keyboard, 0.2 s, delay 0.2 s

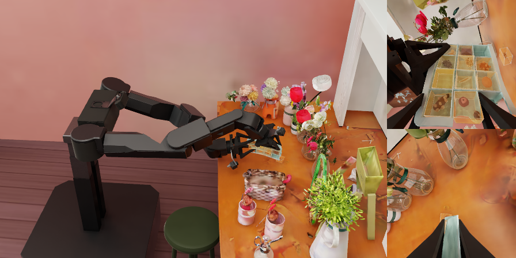R 348 1075 1444, 71 71 4, -39 44 -81, 17. L 249 1094 1487, 98 -20 -4, 20 91 37, 68. Base. Camera 1204, 0 56 83, 100 0 0

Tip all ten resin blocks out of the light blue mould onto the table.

R> r5 i5 l2 x14 L> d1 r6 w1 i4 l1 x41
